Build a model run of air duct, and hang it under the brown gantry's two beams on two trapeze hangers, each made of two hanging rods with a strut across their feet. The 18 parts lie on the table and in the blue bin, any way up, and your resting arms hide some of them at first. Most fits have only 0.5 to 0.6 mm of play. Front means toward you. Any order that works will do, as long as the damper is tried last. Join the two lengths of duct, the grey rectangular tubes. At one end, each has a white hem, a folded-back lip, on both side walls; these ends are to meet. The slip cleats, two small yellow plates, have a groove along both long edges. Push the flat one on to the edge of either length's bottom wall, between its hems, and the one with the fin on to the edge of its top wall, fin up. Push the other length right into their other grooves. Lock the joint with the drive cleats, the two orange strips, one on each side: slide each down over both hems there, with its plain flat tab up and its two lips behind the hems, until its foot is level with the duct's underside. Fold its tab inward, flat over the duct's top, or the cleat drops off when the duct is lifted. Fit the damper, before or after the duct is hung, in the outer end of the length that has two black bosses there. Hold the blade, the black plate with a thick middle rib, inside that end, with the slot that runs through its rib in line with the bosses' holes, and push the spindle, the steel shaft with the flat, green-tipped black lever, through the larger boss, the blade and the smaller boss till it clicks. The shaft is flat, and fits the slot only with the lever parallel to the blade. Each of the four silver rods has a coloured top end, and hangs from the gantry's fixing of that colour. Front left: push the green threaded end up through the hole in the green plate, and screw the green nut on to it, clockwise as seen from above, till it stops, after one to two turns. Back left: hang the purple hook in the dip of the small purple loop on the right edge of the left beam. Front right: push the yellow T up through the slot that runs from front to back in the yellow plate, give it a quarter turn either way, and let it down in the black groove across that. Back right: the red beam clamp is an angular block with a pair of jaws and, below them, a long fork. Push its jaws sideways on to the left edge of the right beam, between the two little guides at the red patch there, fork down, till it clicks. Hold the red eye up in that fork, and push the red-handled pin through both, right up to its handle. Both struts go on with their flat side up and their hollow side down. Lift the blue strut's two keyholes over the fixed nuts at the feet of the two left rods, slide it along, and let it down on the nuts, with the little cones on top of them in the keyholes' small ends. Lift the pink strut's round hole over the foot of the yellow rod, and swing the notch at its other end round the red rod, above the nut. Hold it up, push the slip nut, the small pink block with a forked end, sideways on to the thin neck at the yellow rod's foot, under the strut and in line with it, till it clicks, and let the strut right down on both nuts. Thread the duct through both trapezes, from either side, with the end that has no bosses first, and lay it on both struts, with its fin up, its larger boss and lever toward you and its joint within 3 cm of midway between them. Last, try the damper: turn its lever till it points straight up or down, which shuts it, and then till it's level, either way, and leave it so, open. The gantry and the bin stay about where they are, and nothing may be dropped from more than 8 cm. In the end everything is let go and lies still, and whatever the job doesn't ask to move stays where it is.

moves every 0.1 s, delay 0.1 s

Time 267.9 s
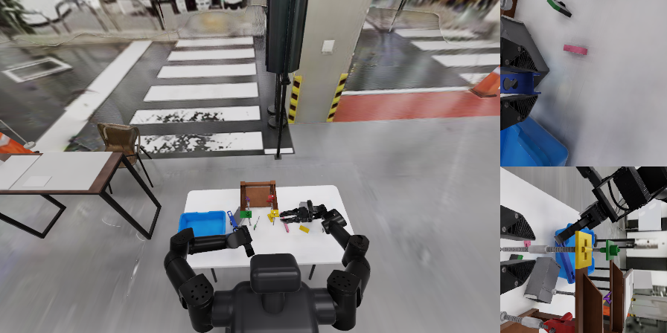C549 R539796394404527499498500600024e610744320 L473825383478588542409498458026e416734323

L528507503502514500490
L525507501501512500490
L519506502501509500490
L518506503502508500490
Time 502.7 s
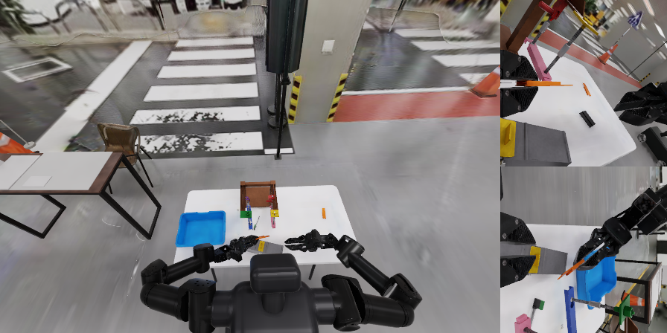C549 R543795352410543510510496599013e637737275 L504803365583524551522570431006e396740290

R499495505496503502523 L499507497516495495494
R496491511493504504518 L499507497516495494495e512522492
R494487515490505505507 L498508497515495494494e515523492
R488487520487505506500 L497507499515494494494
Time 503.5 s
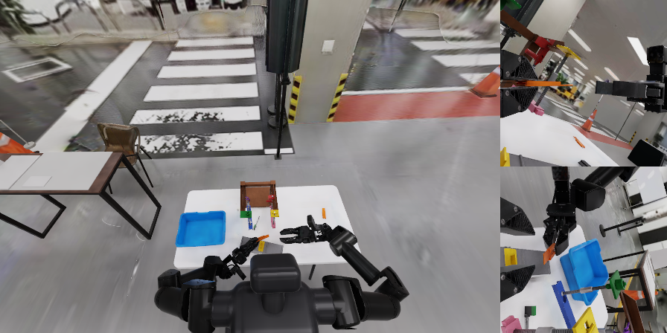C549 R533790363406535503514528595036e629746285 L505804364575482564543587474006e407755288

R482508509498494500500 L498506499504498499495
R480515505498491498500 L498503500504499499495
R477515504498491499500 L500504499503499499495
R488508504499495499500 L499503500
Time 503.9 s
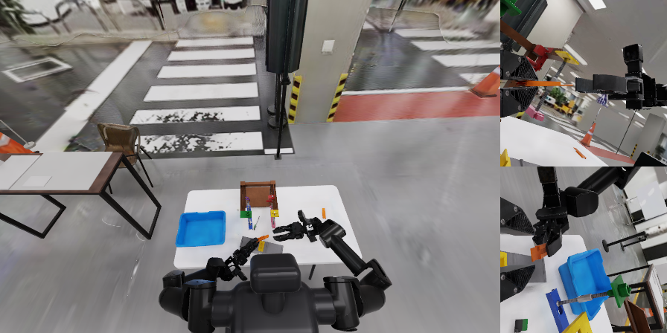C549 R526793365407535494505530595036e622752293 L505804364573478565545587479006e410758288

R491509501501496498500 L499503499
R492511499502495497500 L499502500
R490510498501494498500 L499502499
R492508500501495499500 L499502500
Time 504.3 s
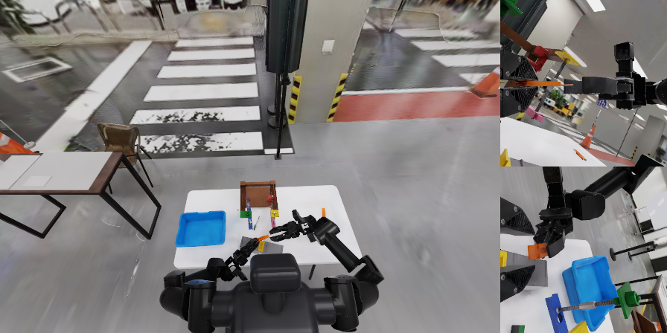C549 R521798365408538487498528596036e617754299 L505805363573477565545587480006e411759288

R494507500501497499500
R496506500500498499500
R496506499501497499500
R495506499501497498500
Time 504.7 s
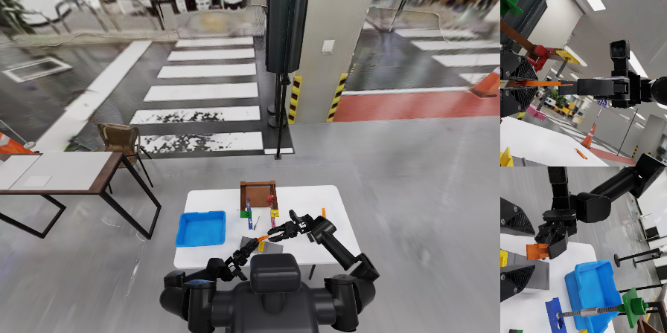C549 R519800365409539484495527596036e615755301 L504805364573477565545587480006e411759288

R495507498501497498500
R497505499
R499503500
hold
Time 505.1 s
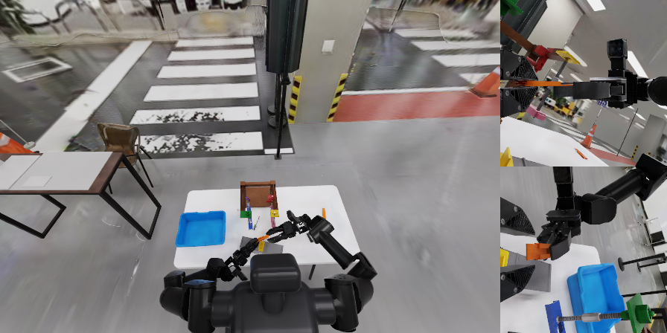C549 R518801365410541482493526596036e613755302 L504805364573477565545587480006e411759288

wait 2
R497502500500499500500
R494503499499499500500
R489505498499499499500
R488507498499499499500
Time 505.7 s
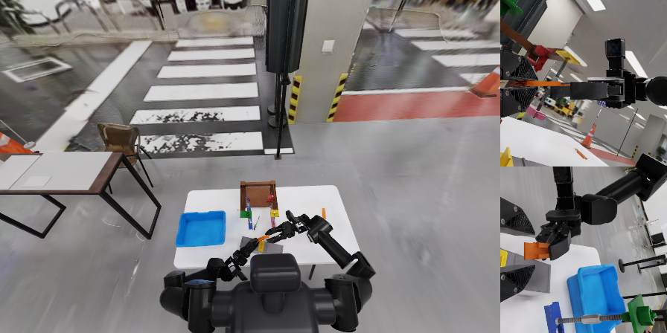C549 R516802364411541481492527596036e612756303 L504805364573477565545587480006e411759288

R491505499
R493504499
R493504500
R493504499
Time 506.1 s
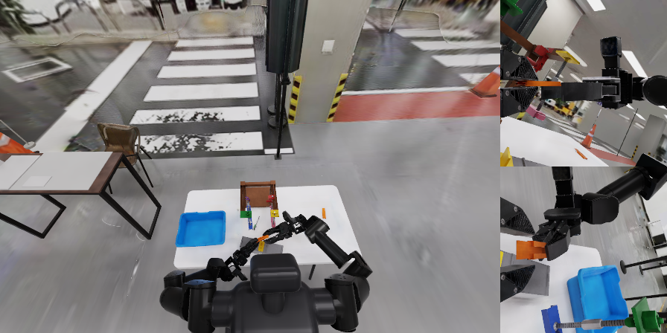C549 R512804364411541480491527596036e610757304 L504805364573477565545587480006e411759288

R494504499
R496502499
R496503499
R494503499
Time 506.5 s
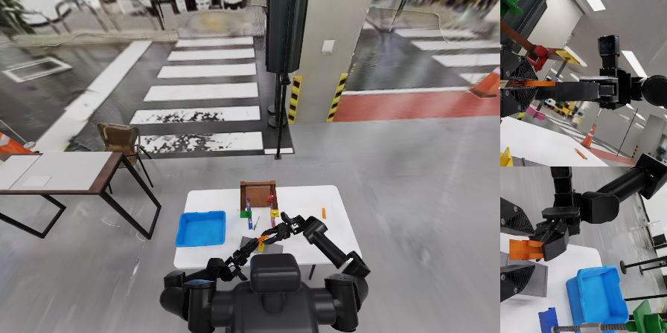C549 R510805363411541480491527596036e609758304 L504805364573477565545587480006e411759288

R495503498
R498502499499500500464
R500501500499500500464
R500501500499500500474
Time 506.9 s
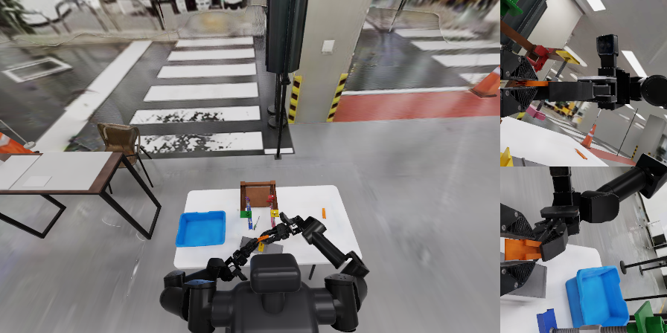C549 R509806363411541480491527596024e608758304 L504805364573477565545587480006e411759288

R500501500500500500478
R500501500500500499478
R500501500500500499478
R500500499
hold
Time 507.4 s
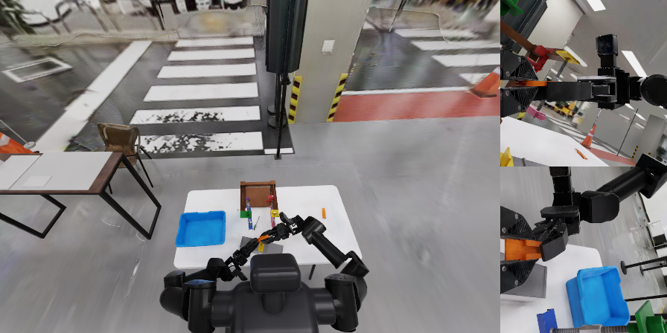C549 R509806363411541480491528596022e608758305 L504805364573477565545587480006e411759288

hold
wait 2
L500500500500500501514
L500500500500500501512
L499499499500500500510
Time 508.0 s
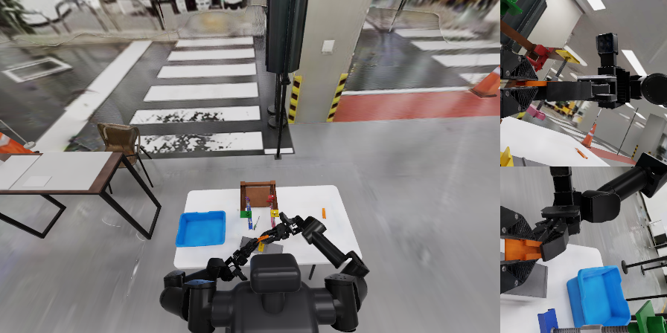C549 R509806363411542480491528596022e608758304 L505805364573478565544587480011e411759288

hold
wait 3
L498501498
L495502496
L489503491
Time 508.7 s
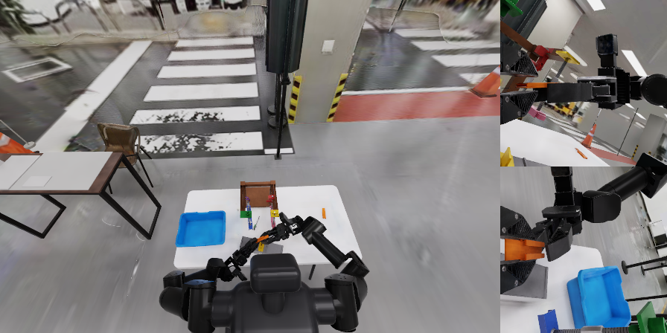C549 R509806363412542480491528596022e608758304 L504805363573478565545587480017e410758288

L485505487
L479502485499500499500
L475497486
R500497498501498500490 L472489489499499499500
